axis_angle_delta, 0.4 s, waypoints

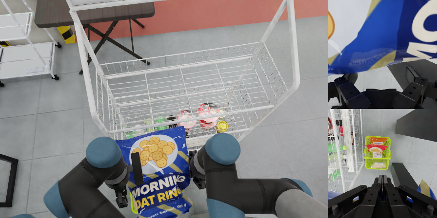R 242 -117 886, -5 14 -99, -100 -7 4, 1. L 230 127 878, -21 1 -98, -97 -8 21, 85. Camera 152 1 1651, 42 -7 -91, -15 -99 1

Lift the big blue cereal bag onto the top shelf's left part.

right position: 0.2 -0.4 2.2; rotation: 0.77 -0.63 -0.02 0.4; gripper: 0.0
left position: 0.4 -1.0 2.4; rotation: -0.93 -0.37 -0.03 1.2
